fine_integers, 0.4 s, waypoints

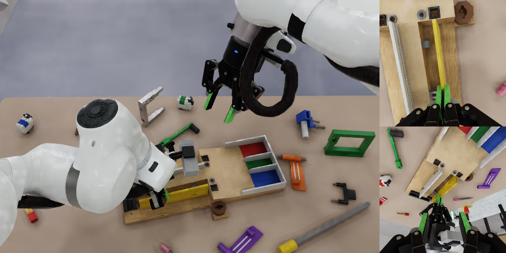R 511 -25 222, -36 33 -87, -68 -73 0, 53. L 396 105 55, 7 -24 -97, -98 -22 -1, 5. Camera -13 47 836, 62 -1 -79, -2 -100 0
51133,-2489,22191,-26742,10452,7020,5315,39604,10460,5503,23204,-18660,3112,528

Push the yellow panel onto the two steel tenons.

51217,-2695,22229,-26722,10508,7000,5330,39678,10280,4960,23137,-18641,3139,0
